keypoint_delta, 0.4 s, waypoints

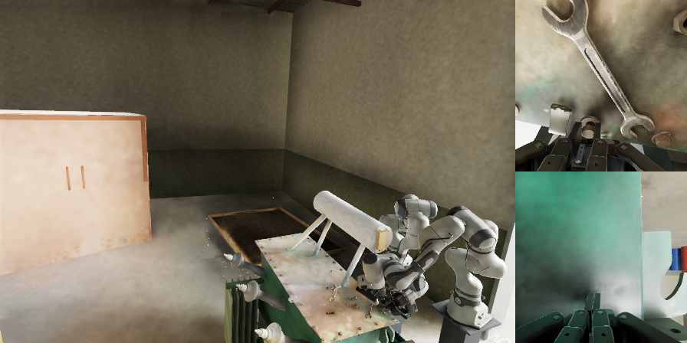R 672 1138 1276, -87 21 -44, 45 0 -89, 3. L 664 1078 1272, 32 93 20, -52 0 85, 18. Camera 1097, 0 26 97, 100 0 0

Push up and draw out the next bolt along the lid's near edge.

R500496500498500505502500497 L500496500509499485491499515
